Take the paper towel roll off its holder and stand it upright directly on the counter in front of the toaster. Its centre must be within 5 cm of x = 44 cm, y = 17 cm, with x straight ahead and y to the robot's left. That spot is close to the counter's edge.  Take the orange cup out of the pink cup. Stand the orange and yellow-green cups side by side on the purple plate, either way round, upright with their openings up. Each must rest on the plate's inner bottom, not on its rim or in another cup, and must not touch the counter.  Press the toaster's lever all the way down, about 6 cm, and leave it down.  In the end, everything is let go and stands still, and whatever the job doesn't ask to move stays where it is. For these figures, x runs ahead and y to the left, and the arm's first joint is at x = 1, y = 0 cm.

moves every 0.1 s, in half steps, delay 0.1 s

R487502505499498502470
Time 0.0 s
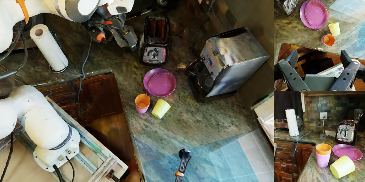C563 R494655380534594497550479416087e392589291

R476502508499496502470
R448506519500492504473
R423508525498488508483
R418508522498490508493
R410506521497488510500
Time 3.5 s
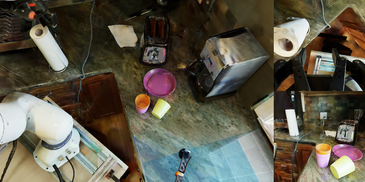C563 R405667413506600501589495454057e399587292

R441518529498494508500
R452522526498496508500
R463522522501498507500
R468524520501500507500
R470522516
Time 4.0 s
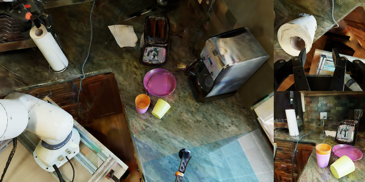C563 R397672416503600500591497458057e400586297

R473520514
R477518511500500504500
R480516508
R483518507
R486518506
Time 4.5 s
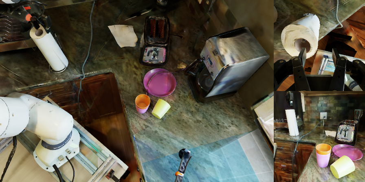C563 R394676418501600499591498459057e401585300

R487516505
R489510504
R490506502
R492502503
R492502503
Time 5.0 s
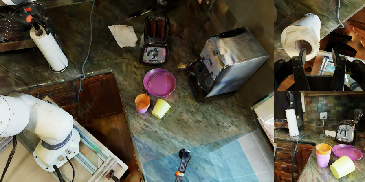C563 R393678418501600499592499460057e402585301

R492500503
R493500501
R496500500
hold
hold
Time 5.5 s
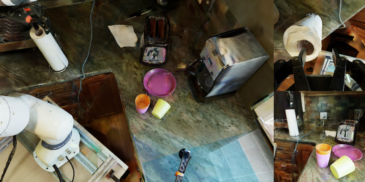C563 R392678418500600500591500459057e402585301

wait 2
R503504499
R503508499
R504518497
R504526497
R503526499
R503526499
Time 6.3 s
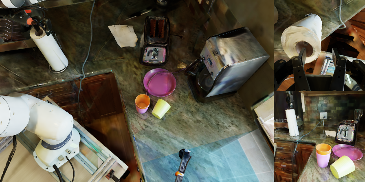C563 R392681418500600500591500458057e402585301

R500522500
R499522502
R499522502
R498516504
R498516504
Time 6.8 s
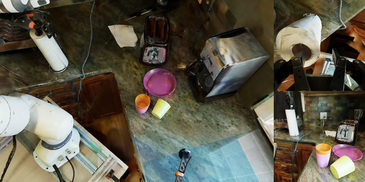C563 R392684418500600500591500458057e402585302

R498514504
R498512504
R501508503
R500506504
R500504504
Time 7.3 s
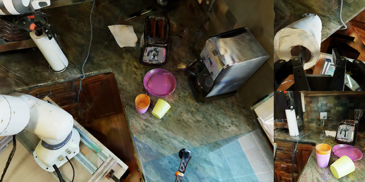C563 R392686418500600500591500458057e402585302

R500502504
hold
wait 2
R501500503500500500460
R501498503500500500460
R501498503500500500460
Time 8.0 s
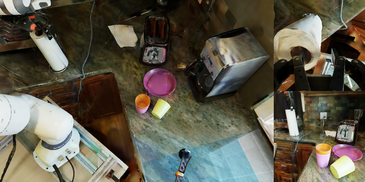C563 R392687418500600500591500458049e402585303

R501498503500500500460
R501498503500500500466
R502498501500500500476
R500500500500500500484
R500498500500500500486
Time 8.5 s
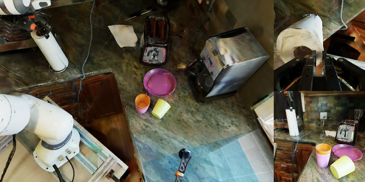C563 R392687418500600500591500458014e402585303

R500498500500500500486
R500492500500500500486
R500486500
R500458500
R499434497
R501396494
R503366488
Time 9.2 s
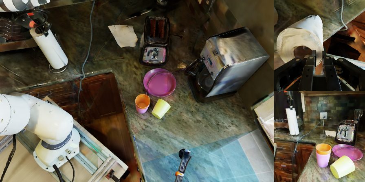C563 R392683420500600501591501458014e402585303

R504344487
R505334485
R507332486
R509334486
R510336489
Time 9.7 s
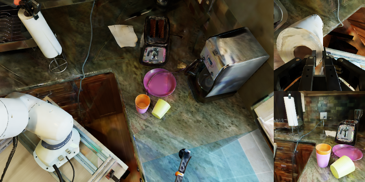C563 R391656419499600501591501458014e401586298

R512338490
R512338493
R513338495
R531352500
R547364505
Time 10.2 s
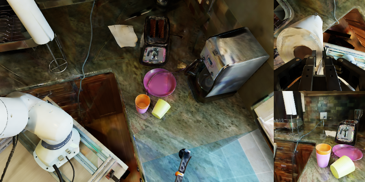C563 R391626418500600502591501459014e402585300

R574404507
R591438509
R594464508494498499490
R596490504494496499490
R598504501496496498490
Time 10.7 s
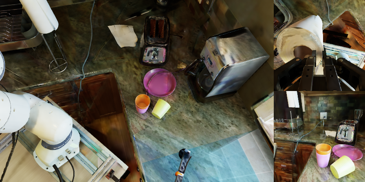C563 R403612420499600502590502457014e405584307

R599514497496496498490
R577512493
R572526493
R574540494
R584550496
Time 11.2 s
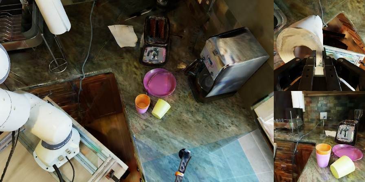C563 R418614421498600500590502457014e408584309

R566542497
R564550496
R561558494502496496490
R568570493503496495490
R556556489503496495490
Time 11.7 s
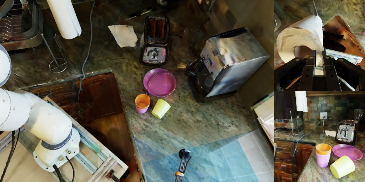C563 R429623422498600499590502457014e409584309

R555560487503496495490
R554564486503496495490
R558574486503496495490
R547560485
R547564485
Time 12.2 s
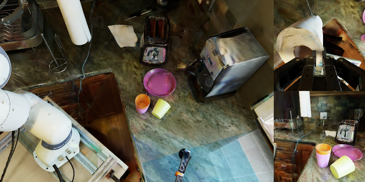C563 R438635423498600499591502458014e409584308

R549568486
R555576487
R547560485
R545564486
R545570491
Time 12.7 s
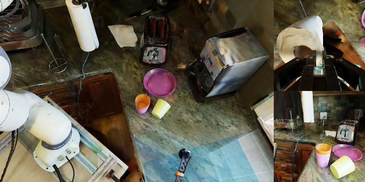C563 R446647423498600500590501457014e410584308

R546578491
R546590491
R542596491
R537590492
R529590492
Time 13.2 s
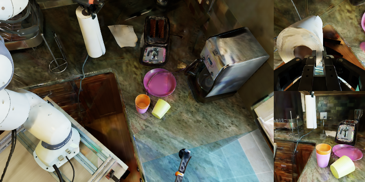C563 R453661423499600500590501457014e411584310

R524592492
R520580492
R516576490
R512566490
R510556489
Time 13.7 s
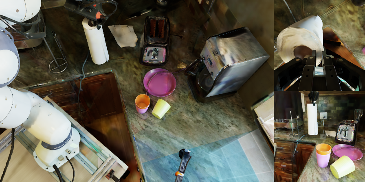C563 R456677423498600500590501457014e413584313

R510548489
R509532491
R507526490
R506524492
R506524492
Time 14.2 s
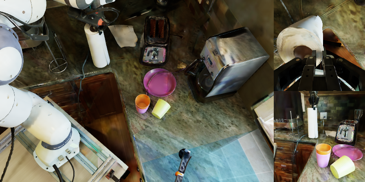C563 R456684423498600500590502457014e414584315

R506524492
R506524492
R506518492
R506516492
R506516492
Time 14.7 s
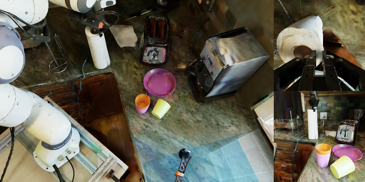C563 R456688423498600500590502457014e415584316

R506512492
R504510491
R503506493
R503506493
R504506491
R504506491
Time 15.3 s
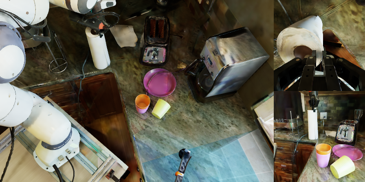C563 R456689423499600500590502457014e415584316

R503506493
R503506493
R502506492
R502504492
R502504492
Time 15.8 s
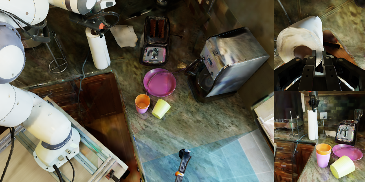C563 R457689423500600501591500459014e415584316

R503504493
R503504495
R502504496
R502504496
R499504497
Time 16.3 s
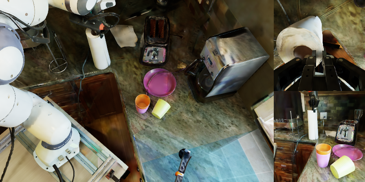C563 R457689422500600501591500459014e415584315

R499504497
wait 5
R498502499497502501528
R498502499499502502528
R498502499499502502527
R497496505501502503519
R498486513502502501509
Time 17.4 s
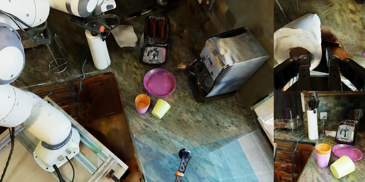C563 R457691420500600499591499459037e415584315

R497484514
R497484514
R497488512
R495494506
R493498501
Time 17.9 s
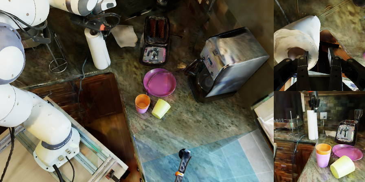C563 R458689422501600500591499459041e415584315

R494500499
R494500499
R496500500
hold
hold
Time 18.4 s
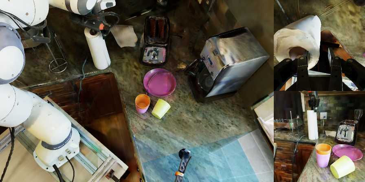C563 R457689422500600500591500459041e415584315

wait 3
R501488498
R501476498
R512448497503498499500
R522426495505496498500
R550432489511492496460
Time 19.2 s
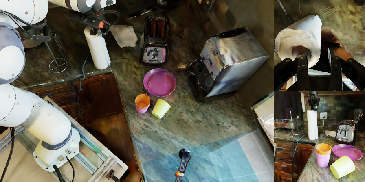C563 R457686422500600500591500458041e415584315

R573446482515488496460
R569468478514488498462
R575496479515486496472
R579516485518486495482
R585530486521484493491
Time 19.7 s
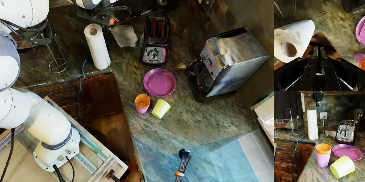C563 R469678420501600506593502463004e415583312

R564530487519486494500
R566534488519486494500
R571536490519486494500
R583540489521484493500
R568534488517488493500
